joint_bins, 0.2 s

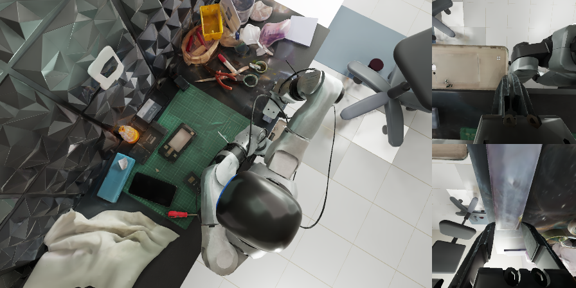R joints -13 -115 73 -21 4 14 21, 80 -405 20, -1 -34 -94, 100 0 -1, 41. L joints -107 -37 -111 41 -47 -3 -58, 18 -186 -2, -41 0 -91, -2 100 1, 1. Camera 96 21 921, 10 -16 -98, -86 -52 0

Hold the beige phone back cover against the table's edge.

128 128 128 128 128 128 128 0 128 128 128 128 128 128 128 0
